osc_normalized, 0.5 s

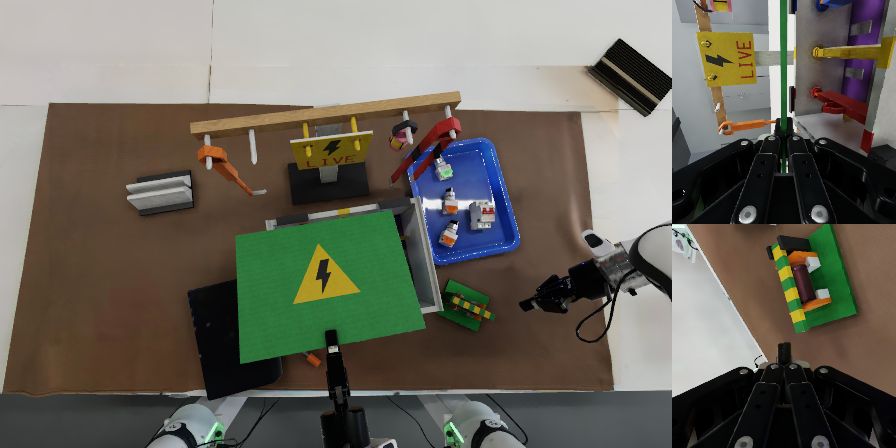R 370 -440 144, -45 58 -68, 44 -52 -73, 0. L 333 13 290, 94 15 -30, -29 -3 -96, 6. Camera 454 18 866, 15 -2 -99, 0 -100 2

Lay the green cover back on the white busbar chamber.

[0.000, 0.000, 0.000, 0.000, 0.000, 0.000, 0.99, -0.087, -0.235, -0.381, 0.040, -0.204, 0.001, 1.00]
